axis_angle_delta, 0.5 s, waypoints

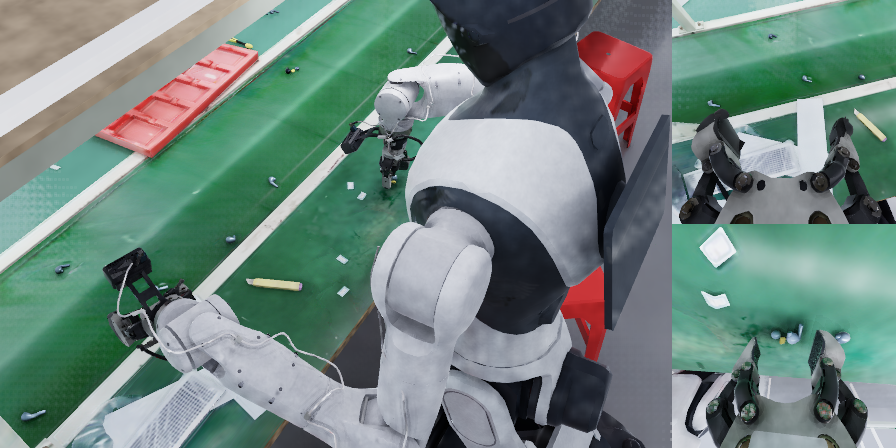R 350 -322 21, 0 1 -100, 17 -98 -1, 69. L 463 358 192, 80 -19 -57, -24 -97 -1, 120. Camera -159 694 1102, 37 -56 -74, -83 -55 0

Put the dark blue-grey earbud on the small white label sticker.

right position: -0.2 -0.3 -0.9; rotation: -0.84 0.50 -0.22 0.5; gripper: 0.3
